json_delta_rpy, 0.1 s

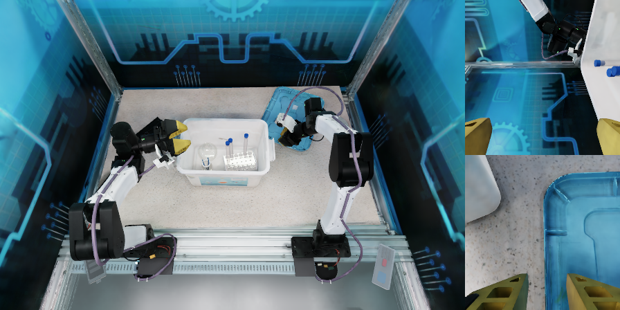R 431 -202 66, 25 55 -80, 91 -41 0, 25. L 293 155 284, 26 -97 0, 0 0 -100, 74. Camera -165 2 959, 50 0 -87, 0 -100 0

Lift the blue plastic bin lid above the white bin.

{"right": {"grip": 0.26}, "left": {"position": {"x": -0.8, "y": 0.1, "z": -1.1}, "rotation": {"roll": 0.0, "pitch": 0.3, "yaw": -0.2}, "grip": 0.81}}
